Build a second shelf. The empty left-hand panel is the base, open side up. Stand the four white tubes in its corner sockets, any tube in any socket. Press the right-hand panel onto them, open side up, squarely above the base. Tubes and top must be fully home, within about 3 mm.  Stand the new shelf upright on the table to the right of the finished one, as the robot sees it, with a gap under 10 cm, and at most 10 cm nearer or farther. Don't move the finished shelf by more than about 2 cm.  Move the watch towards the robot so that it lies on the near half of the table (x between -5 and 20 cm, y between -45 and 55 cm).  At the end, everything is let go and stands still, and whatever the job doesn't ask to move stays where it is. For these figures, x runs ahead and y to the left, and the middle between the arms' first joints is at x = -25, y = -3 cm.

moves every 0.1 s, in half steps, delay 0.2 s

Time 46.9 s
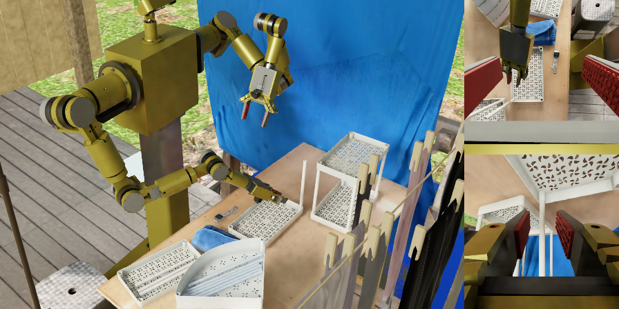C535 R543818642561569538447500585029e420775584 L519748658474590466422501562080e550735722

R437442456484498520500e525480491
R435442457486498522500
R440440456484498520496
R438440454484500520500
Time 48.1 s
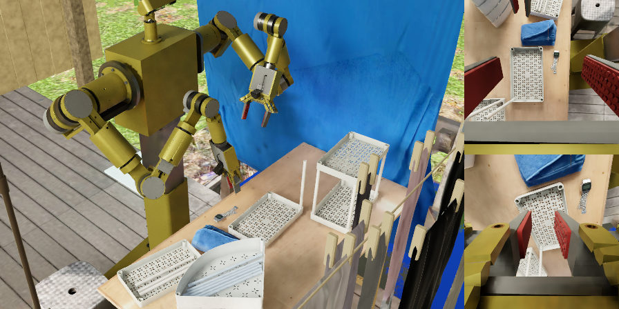C535 R499785613517598510443501582026e440753573 L519748658474590466422501562080e550735722

Re501494490
hold
hold
hold
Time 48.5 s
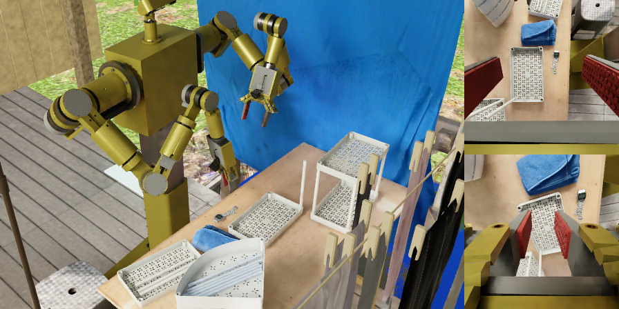C535 R499783613517598510443501582026e441750573 L519748658474590466422501562080e550735722

R494516487498502504500e494508499
R471562452491504511500e471538496
R434618412483506521500e440572492
R387658385478508532500e409592493
R341674373472504540500e385600497
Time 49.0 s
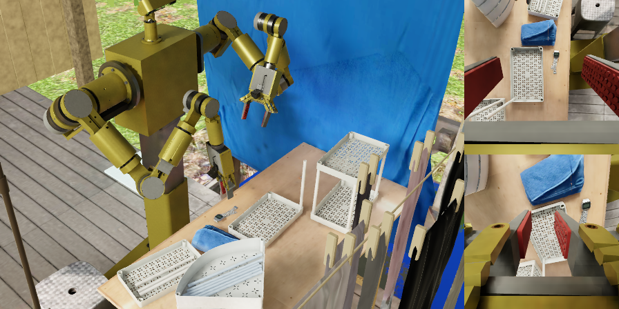C535 R493796602509600503445503583026e433758572 L519748658474590466422501562080e550735722

R304664378472500548500e372594503
R285640398474496551500e369580508
R296602417475494545500e379560509
R332564439481494537500e400540509
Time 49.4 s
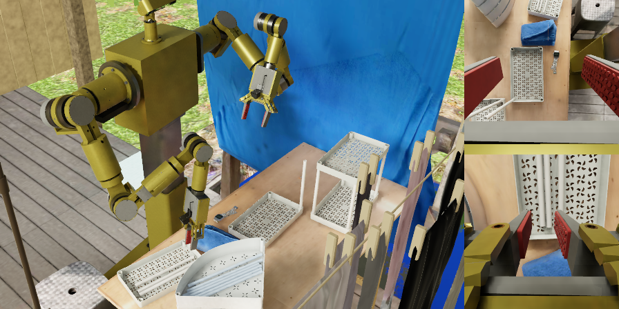C535 R454830575477595481444503583026e411775572 L519748658474590466422501562080e550735722

R394534467489496524500e440522507
R460512491497498509500e478508503
R493504500
hold
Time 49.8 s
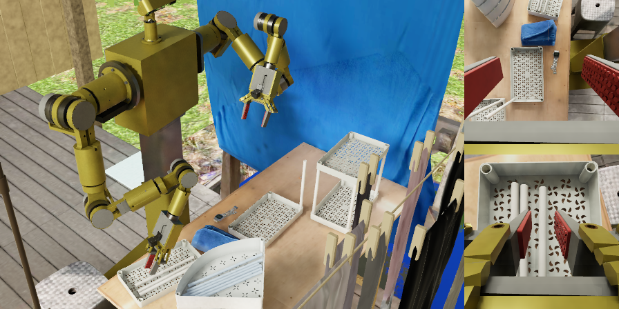C535 R430839567460587471441500581026e396782574 L519748658474590466422501562080e550735722

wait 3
R495508496
R490516492
R488518493
R488518493500502500500
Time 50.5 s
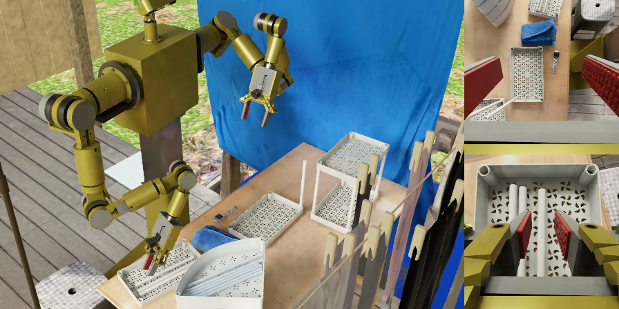C535 R429841566460587471441500580026e394783573 L519748658474590466422501562080e550735722

R492512496
R499508498e497506517
R500506500e499508520
R499506503
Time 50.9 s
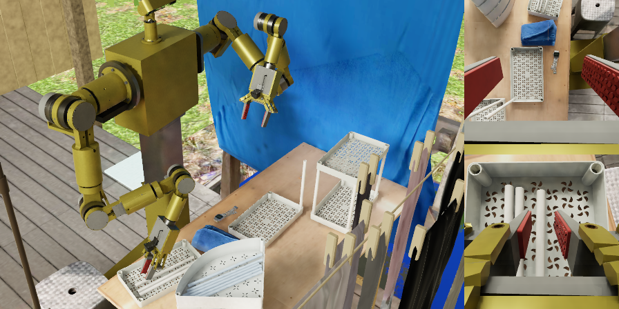C535 R427844565460587471441500581026e392783573 L519748658474590466422501562080e550735722

R500506500
R500508500
R500508500
R500506500
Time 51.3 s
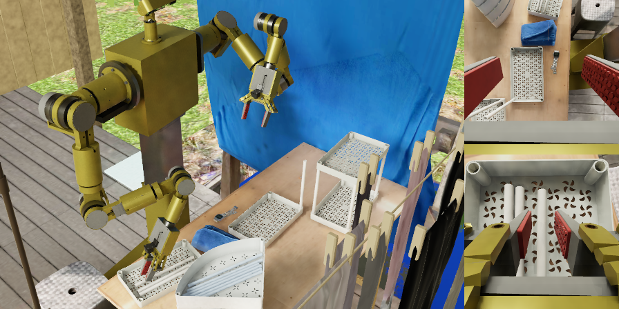C535 R427846565460587471441500581026e391784575 L519748658474590466422501562080e550735722

R500508500
R500512500e498506516
R499508498e498506516
R502502499
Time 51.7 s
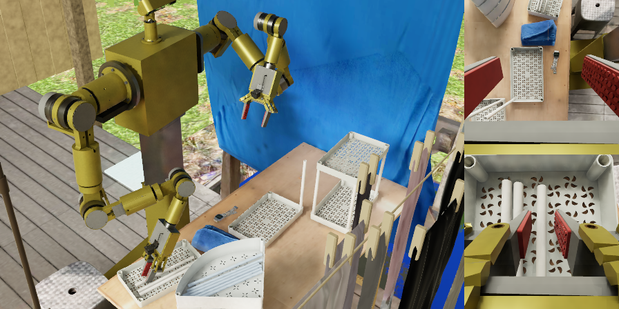C535 R427847565460587471441500581026e391784575 L519748658474590466422501562080e550735722

R502500499501500502474
R500500500500500500475
R500500500500500500486
R500500500500500500490
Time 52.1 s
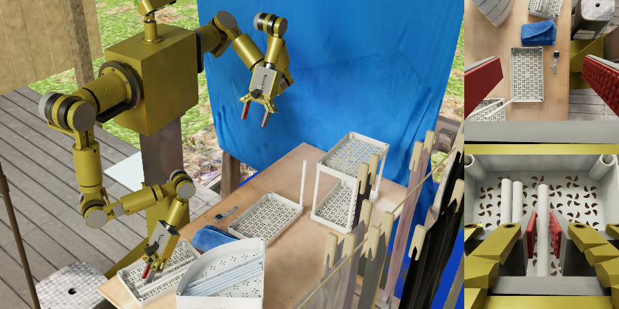C535 R427848565460587471441499581010e391785577 L519748658474590466422501562080e550735722

R502500499500500500490
R500500500500500500490
R509458503501500497490
R517416508505500497490
R544414516509498489490
R566424523512498482490
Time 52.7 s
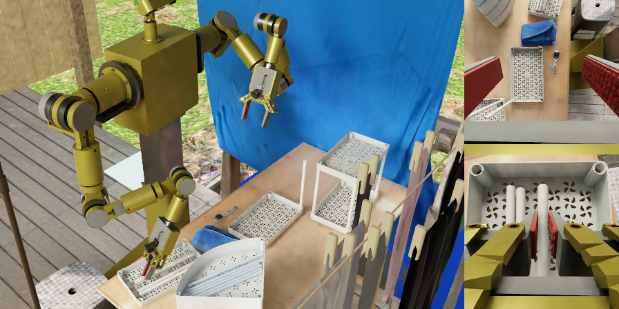C535 R429839565460588472441499581010e394784577 L519748658474590466422501562080e550735722

R574428528516498480490
R574430528517498482490
R573428526515498483490
R574426525516498480490
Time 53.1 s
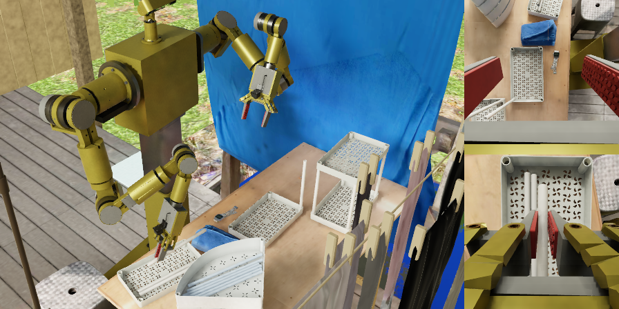C535 R443823571473594482439498580010e406780579 L519748658474590466422501562080e550735722

R573428526516498480490
R573428526514500481490
R574426528516498480490
R573426526517498482490e556454487
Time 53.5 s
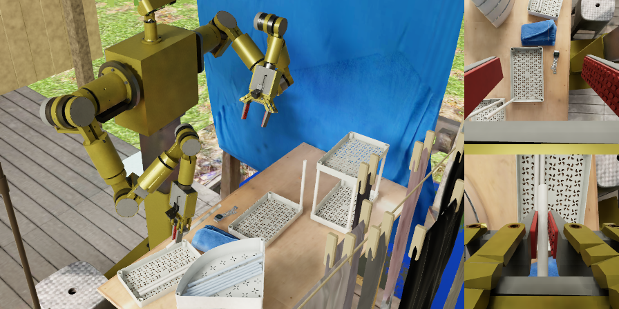C535 R459807577486599493438497579010e419774580 L519748658474590466422501562080e550735722

R573424526515498483490e554448476
R570424523514498481490
R540458514508500487490
R511490502
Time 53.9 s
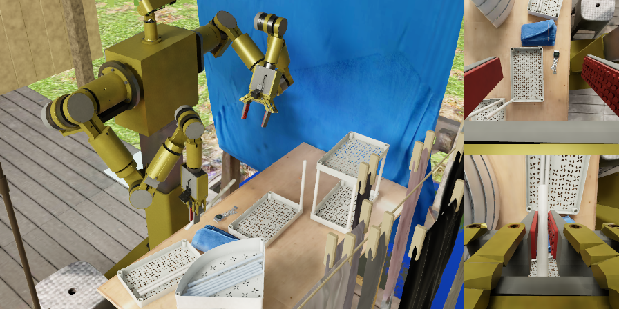C535 R474791583500600505436496577010e430766580 L519748658474590466422501562080e550735722

hold
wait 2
R504500502e503498501
R511506509502498499490e501500502
R523512521505496497490e498504504
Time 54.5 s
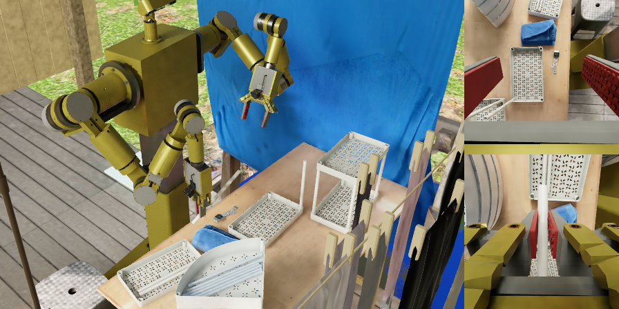C535 R475790584502600506436496577010e432764580 L519748658474590466422501562080e550735722

R534520530506496494490e496506505
R542526537507496493490e492510506
R547530548511494491490e491512508
R555534557512494489490e489514509
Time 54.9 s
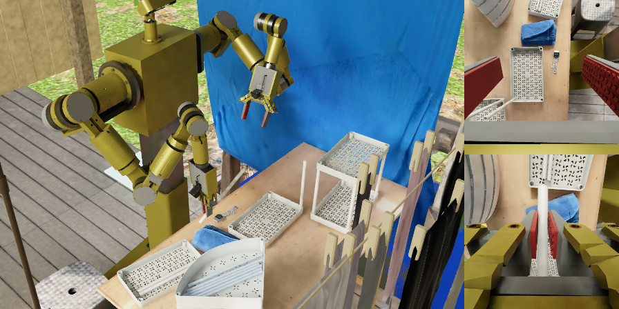C535 R483793590506599511434496575010e432765581 L519748658474590466422501562080e550735722

R559540564512494489490e489514509
R562542572514492488490e488516511
R565544579517492486490e484518513
R564544582516494484490e483518514
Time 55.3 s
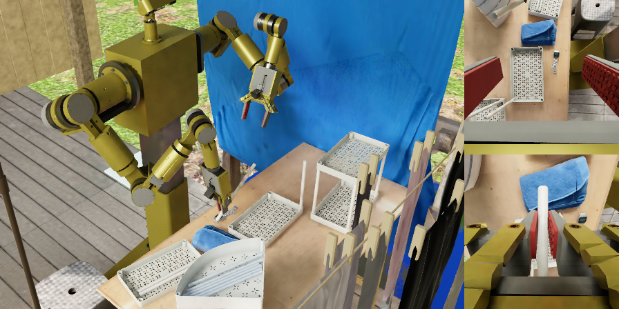C535 R497801604515597522430495571010e429768583 L519748658474590466422501562080e550735722

R566544588518494483490e483518514
R564544592518494483490e482518517
R559544593518496483490e482518517
R556542595519498482490e479518516
